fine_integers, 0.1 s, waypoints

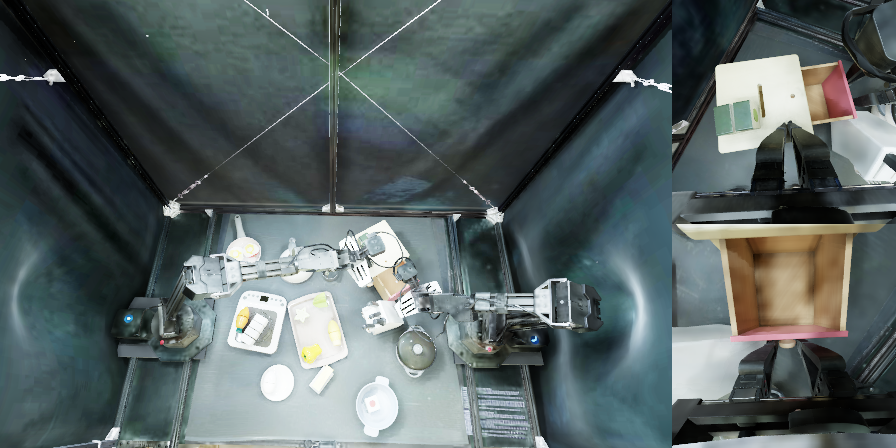R 98 -239 53, 32 20 -93, 51 -86 -1, 26. L 191 -120 123, 27 -57 -78, -91 -42 0, 0. Camera -219 -10 1237, 44 0 -90, 2 -100 1
9839,-23937,5298,-28746,-7887,-5611,2553,19051,-11956,12258,22462,-14400,7970,0

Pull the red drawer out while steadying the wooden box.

9835,-23737,5298,-28698,-8017,-5604,3550,19047,-11756,10458,22769,-14686,7635,0
